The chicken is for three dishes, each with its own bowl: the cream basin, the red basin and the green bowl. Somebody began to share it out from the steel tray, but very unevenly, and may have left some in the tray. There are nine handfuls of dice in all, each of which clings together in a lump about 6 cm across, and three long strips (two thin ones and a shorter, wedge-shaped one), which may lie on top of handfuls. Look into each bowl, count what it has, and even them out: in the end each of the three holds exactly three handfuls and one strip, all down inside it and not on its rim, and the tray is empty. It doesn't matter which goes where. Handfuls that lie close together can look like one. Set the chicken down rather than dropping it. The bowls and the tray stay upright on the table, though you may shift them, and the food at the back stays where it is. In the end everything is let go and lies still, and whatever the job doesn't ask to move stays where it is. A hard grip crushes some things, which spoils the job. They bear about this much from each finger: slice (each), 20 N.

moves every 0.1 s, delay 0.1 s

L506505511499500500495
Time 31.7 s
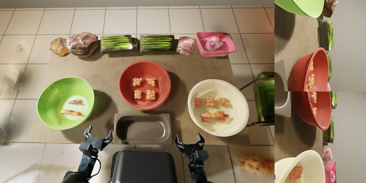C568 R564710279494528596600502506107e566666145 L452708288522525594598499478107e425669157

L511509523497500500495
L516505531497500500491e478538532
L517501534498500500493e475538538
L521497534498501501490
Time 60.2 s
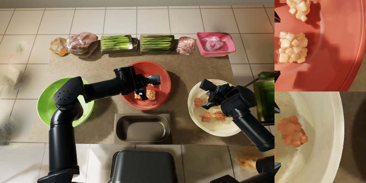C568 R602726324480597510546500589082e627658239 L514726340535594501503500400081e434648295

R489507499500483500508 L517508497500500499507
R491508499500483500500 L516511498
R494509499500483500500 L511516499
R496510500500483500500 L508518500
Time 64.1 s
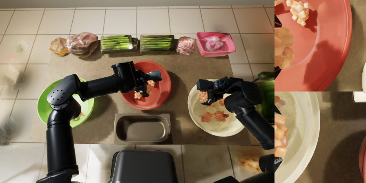C568 R594710324478597502510500600066e627654241 L513713339536593502506500400065e431643295

R480481504 L480491499
R476487507501501500500 L480490498500498500500
R471489508500503500500 L474489496500498500500
R461490509500501501500 L466487498500496500500
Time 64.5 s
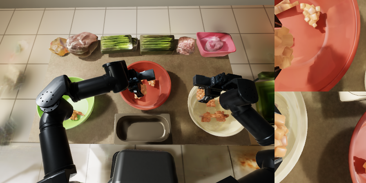C568 R586703326478597503514500599066e625654246 L504709338536593503509499400065e423642293

R462492510500502500500 L467487496500496500500
R462494510500502500500 L468487495500496500500
R461495510501501500500e482496525 L468488495500496500500
R462497510501501500500e482494525 L467488496500497500500
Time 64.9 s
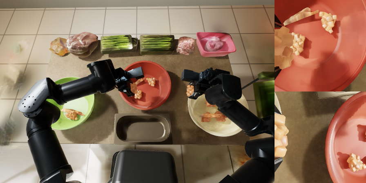C568 R572700330478597504518501598066e618656256 L490704337535593505516500401065e412639288

R464496511501502500500 L467488495500497500500
R463498511500502500500 L467488495500496500500e476498483
R463500511500502500500 L467489494500496500500e477498482
R462502510500502500500 L468490494500496500500
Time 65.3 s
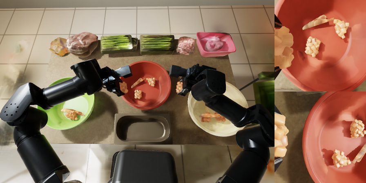C568 R556699335478597505522500597066e609655267 L475698336535593507522500402065e400636281

R463503510500502500500 L467490494500496500500
R463506510500502500500e472497520 L467489494500496500500
R464508510501502499500e471498519 L467490494500496500500
R465510508501502499500 L467491494500496500500
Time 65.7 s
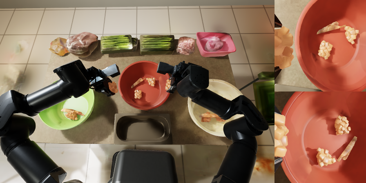C568 R544701339477597506526500597066e600655274 L463695334535593509527499404065e392635274

R465514506500502500500 L466491494500496500500
R468521504 L466492494500496500500
R470526502499502500500 L467493493500496500500
R475531498499503499500 L466496493500495500500
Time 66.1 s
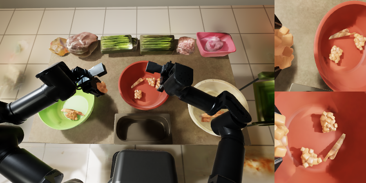C568 R532706343478597507529499596066e589658279 L449691333534593511532500405065e385633265

R479533496499502500500 L466497493500495500500
R484535495499502500500 L466500493500496500500
R488537495499502500500 L466502493500496500500
R492534494499502500500 L466508492499495500500
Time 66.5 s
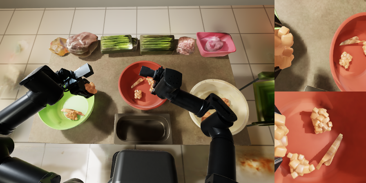C568 R525718343479597508532500595066e581665279 L435689331534593514538500408065e379633256

R495531494 L467511492499495500500
R497526495500502500500 L468517492499495500500
R498523496 L469522493499495500500
R498519497 L473527493499495500500
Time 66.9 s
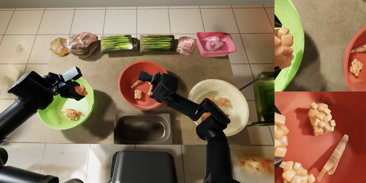C568 R523729341479597508535500594066e579672276 L422693329533593517544501410065e375634247

R498517498 L476530493498495500500
R498514499 L480533493498495500500
R498512499 L483535494498495500500
R499510499 L487537493498495500500
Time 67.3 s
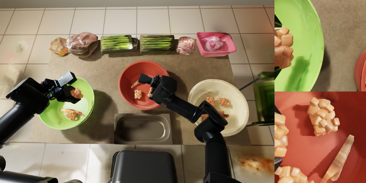C568 R523735341479597508535500594066e578675275 L413704328531593519550501414065e374636242

R499509499 L489538494498495500500
R499506499500500500515 L491538494498495500500
R498504499500500500515 L492538495498495500500
R498502500500500500512 L497535495498496499500
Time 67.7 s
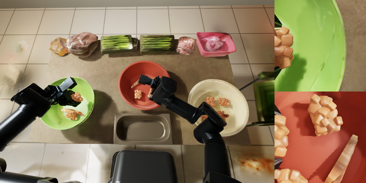C568 R523738341479597508535500594073e577676274 L408718328529593521557501418065e374638242

R499502499 L499532496498496500500
R499502499 L500520496
R499502499 L501516497
L501517499500499499500
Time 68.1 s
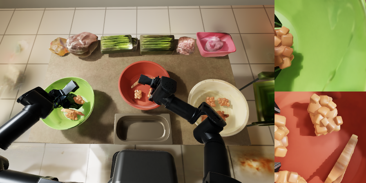C568 R523738341479597508536500593080e577676274 L407727327528593522560500420065e374640243

L501515497e501508501
L501514496
L501514497
L501512497
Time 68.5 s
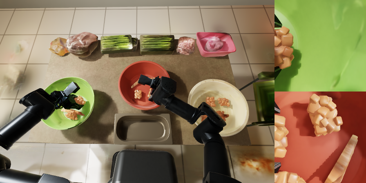C568 R523738341479597508535500593080e577676274 L407732327529593523561500421065e374642244

L501509498
L502510498
L502510497
L502510497
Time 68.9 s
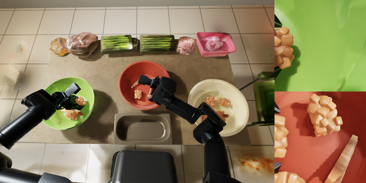C568 R523738341479597508535500594080e577677274 L407734327529593523561500421065e375643245

L501510498
L502508498499500500515
L502506498499500500515
L502505497499500500511
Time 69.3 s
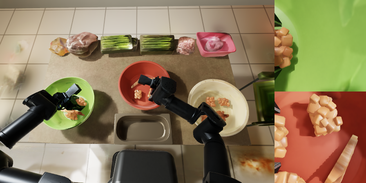C568 R523738341479597508535500594080e577677274 L407736327528593523561501421076e375643245

L501504497
L501504497
L502504497
L502504497
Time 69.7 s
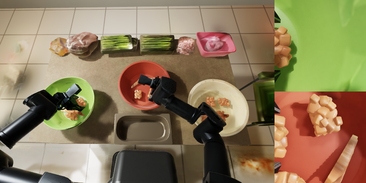C568 R523738341479597508535500594080e577677274 L407737327528593523561501421078e375643245

L501503498
hold
hold
hold
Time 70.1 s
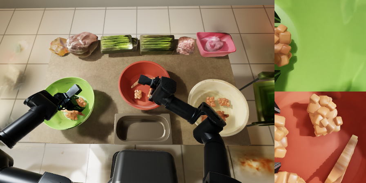C568 R523738341479597508535500594080e577676274 L407738327528593522561500421078e375643245

hold
R500489500 L500489500
R500478500 L500477500
R504460502501499500500 L503457504501499500500
R509450503501498500500 L504445506501497500500
R520450504501497500500 L514441510502495500500
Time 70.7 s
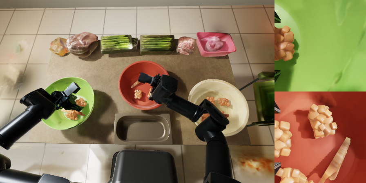C568 R523728340478597507534501594080e580672276 L408728325527594520563498422078e375641244

R530455504501497500500 L521442512502494500500
R532467503501498499500 L527452512501496500500
R528476502 L527462513502497500500
R520485500500498499500 L522474509502498500500
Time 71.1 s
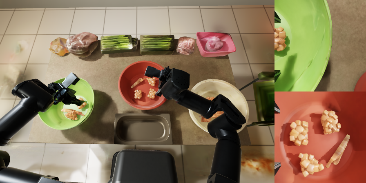C568 R533713340478597507531500595080e590663277 L415709328525594521569498428078e375638247

R524487499 L523478509501497501500
R530486498500498500500 L527479509500496501500
R536487498501498500500 L532480512501496500500
R536488498501498500500 L532483511501495500500
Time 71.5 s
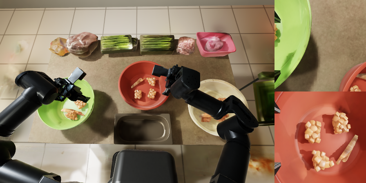C568 R543708339478597506528500596080e598659274 L426702330523595522573498432078e379637255

R536491496 L533487510500495500500
R537494496500499500500 L533491510500495500500
R537497496500498500500 L533494510500495500500
R537499495 L533496509500495500500
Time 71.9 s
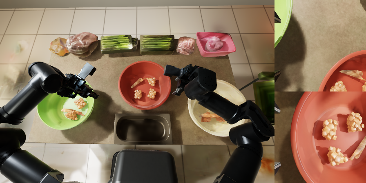C568 R557705338478597506524499597080e608656267 L440698332521595523578498438078e385637265

R537501494499499500500 L534499508500495501500
R537503494499498500500 L534501508499494501500
R537505494 L534502508499494501500
R538506494499499500500 L533503508499494501500
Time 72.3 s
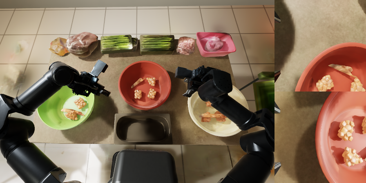C568 R570705335478597505521499598080e616655260 L454698335518595524583498445078e392637274

R537507494 L533505506499494501500
R538508494500499500500 L533506506500494501500
R537510494 L533508505499493500500
R537511494499499500500 L533508505499493500500
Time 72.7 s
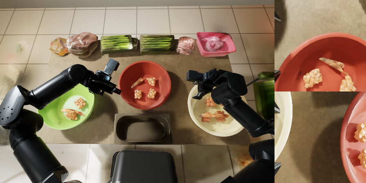C568 R584708333477597504517499599080e622654252 L468700337515596524588498453078e400637281

R536511494 L532510505499493501500
R536511495500499500500 L533512503499493501500
R536512495 L532515502499493501500
R536513494499499500500 L532517501498493501500
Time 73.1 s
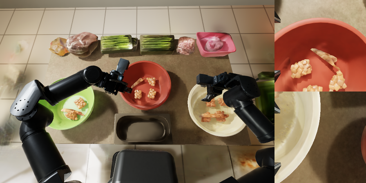C568 R597713331477597504514499599080e625653246 L481704338511596525593499463078e408639286

R534514495499499500500 L529520499498493501500e522518511
R533514495500499499500 L527522499498493501500e521519508
R529513495 L523522498498493500500
R526512496499499500500 L518520498499494500500
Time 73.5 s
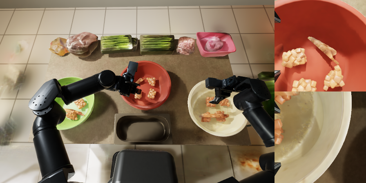C568 R609718329477597503511499599080e627653242 L493712338507597523596499473078e417645290

R516508497 L509513498499497500500
R513507497 L506512498499497500500
R512507498 L506512499500496500500
R510506498 L505510498
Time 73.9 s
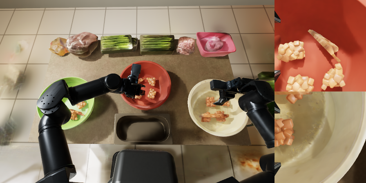C568 R616721328477597503510500600080e627653242 L497717337506597523598499480078e421649291

R509505498 L503509498500498501500
R508505498500499500500 L503508499
R508505499 L503508498500498500500e503497502
R507505499 L502507498e502496502
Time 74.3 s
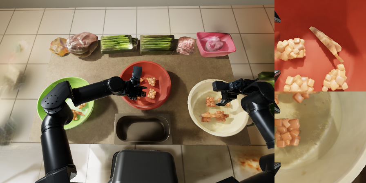C568 R619723327477597503509499600080e627653242 L498721336505597522598499483079e422651291

R506505499 L501504499500499501500
R505504499 L502504500
R506504499 L502505500500498500500
R506504499500499500500 L502506500
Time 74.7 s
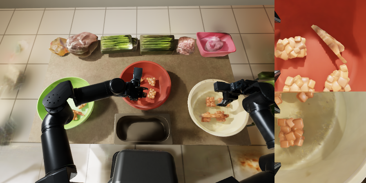C568 R621724327477597503509499600080e627653242 L499724336504598522599500485079e423650291

R504503499 L501504499
R502502499
hold
hold
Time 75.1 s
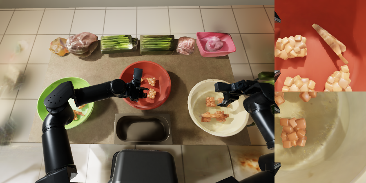C568 R623725327477597502508499600080e627654242 L499725336503598522599500486079e424651291

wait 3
R490506496499500500506 L503507507500495500494
R481511492499500500506 L505513515500491500494
R482521492 L505521511500493500493
R490527495 L502525506500496500500
R494525497499500500488 L500523501499499500488
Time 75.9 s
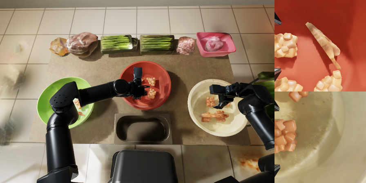C568 R617731325477597502508500600086e627655241 L501731340502597523600499495072e427654292

R496519498499500500494 L500517500499500501488
R498512499500500500488 L500510501500500501488
R499509499500500500488 L501508500500500500488
R500504499500500500488 L500504500500500500488
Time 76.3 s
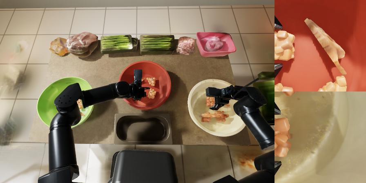C568 R616738325477597502508500600074e626658242 L501737341501597522600500495057e429656292

R500501500500500500488 L500501500500500500488
R500500500500500500488 L501500500500500500488
R500500500500500500488 L501500500500500500488
R499500500500500500488 L501500500500500500488
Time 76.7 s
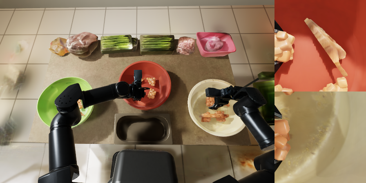C568 R616739325477597502508500600065e625658242 L501737340501597522600500495043e429657292

R499499500500500500494 L501500500500500500494
R500490500500500500494 L501490500500500500494
R500480500500500500494 L500480500500500500494
R500464502500500500504 L500464502500500499504
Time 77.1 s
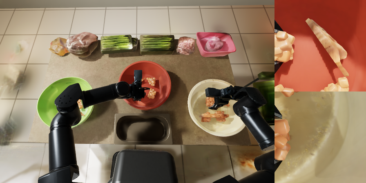C568 R616737324477597501508501600065e626657242 L501736340501598522600500495043e429656292

R500452504 L499453504
R497453506 L497454504
R494460505 L494460502
R495477503 L495477502
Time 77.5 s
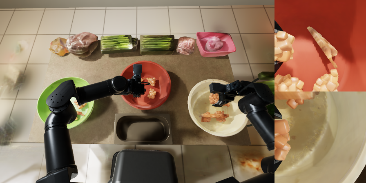C568 R615722324477597500508502600065e628653240 L500721340501598521600500495043e426650292

R499489503e500502498 L498490503
R501496501e500504498 L500497501
L499498501
L499498501
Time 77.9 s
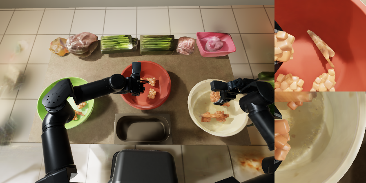C568 R614718325477597501508501600065e628652239 L499717340501598522600500495043e424648292

L499498501
L500498500
hold
hold
hold
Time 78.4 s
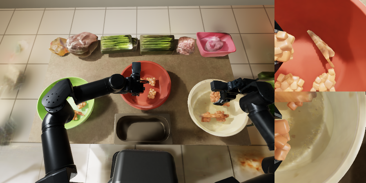C568 R614718325477597501508501600065e628652239 L499717340502598522600499495043e424648292

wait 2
R490492501500501500500 L493486503500502500500
R480482502 L486472506500504500500
R474478504501501500500 L478467508502504500500
R475480505 L474471506501503500500
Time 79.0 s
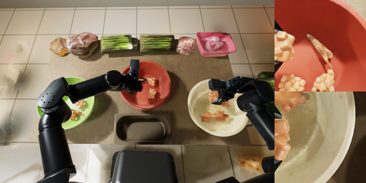C568 R609714326477597501510501599065e628652240 L495710341502598521600499491043e421645292

R482487503 L480481503e487481496
R480487504501500500500 L480483502501503500500e486481494
R476486504501502500500 L473483499501504501500
R469485506 L467484498500503501500
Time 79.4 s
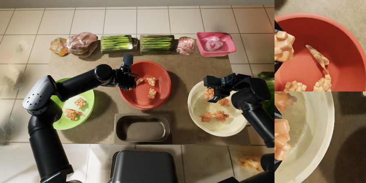C568 R601708327478597502512501599065e627652242 L486701342504598522599499487043e415638290

R468485506 L467486497500504500500
R467487506500501500500 L467488496501504500500
R467490506 L467488495501504500500
R466492506501500500500 L467490494500504500500
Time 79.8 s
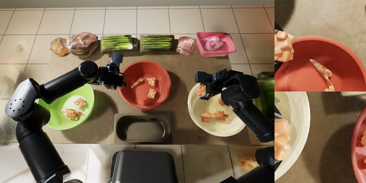C568 R588703329477597502515501599065e624653248 L473696341504598522598500481043e405634285

R466492506501501500500 L466491495500504500500
R466493506 L466492495500504500500
R466494506 L466492494501504500500
R466496506500501500500 L465494494501503500500
